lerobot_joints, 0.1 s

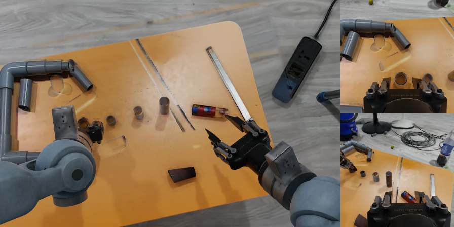R joints -5 30 -85 117 63 6 36, 384 -96 131, 65 45 -61, 57 -82 1, 48. L joints 18 -42 59 -102 -100 2 -58, 426 191 25, 49 5 -87, 9 -100 0, 48. Camera 130 11 1084, 28 -1 -96, -4 -100 0
{"right_j1.pos": -4.9, "right_j2.pos": 29.9, "right_j3.pos": -84.8, "right_j4.pos": 117.5, "right_j5.pos": 62.8, "right_j6.pos": 5.9, "right_j7.pos": 36.5, "right_grip.pos": 46, "left_j1.pos": 18.0, "left_j2.pos": -42.0, "left_j3.pos": 59.0, "left_j4.pos": -102.3, "left_j5.pos": -99.8, "left_j6.pos": 2.0, "left_j7.pos": -58.1, "left_grip.pos": 46}

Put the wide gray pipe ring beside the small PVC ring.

{"right_j1.pos": -4.9, "right_j2.pos": 29.9, "right_j3.pos": -84.8, "right_j4.pos": 117.5, "right_j5.pos": 62.8, "right_j6.pos": 5.9, "right_j7.pos": 36.5, "right_grip.pos": 47, "left_j1.pos": 17.8, "left_j2.pos": -40.2, "left_j3.pos": 58.8, "left_j4.pos": -106.1, "left_j5.pos": -100.1, "left_j6.pos": 2.0, "left_j7.pos": -60.1, "left_grip.pos": 46}
